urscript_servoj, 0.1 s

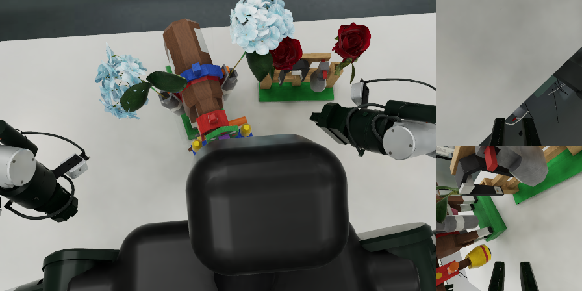R joints -26 -85 48 -112 -106 12 -57, 323 -233 188, 41 57 -71, -33 -63 -70, 15. L joints -1 58 9 -115 74 104 112, 167 357 201, -28 -21 -94, -60 -72 34, 16. Camera 60 26 1192, 22 -2 -98, -8 -100 0
servoj([-0.4509, -1.4811, 0.8403, -1.9479, -1.8560, 0.2056, -0.9901]) # right
rq_move(210) # right
servoj([-0.0225, 1.0102, 0.1624, -2.0081, 1.2946, 1.8071, 1.9494]) # left
rq_move(207) # left

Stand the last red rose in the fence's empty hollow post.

servoj([-0.5024, -1.5479, 0.8270, -1.9502, -1.8497, 0.4210, -1.1922]) # right
rq_move(213) # right
rq_move(208) # left
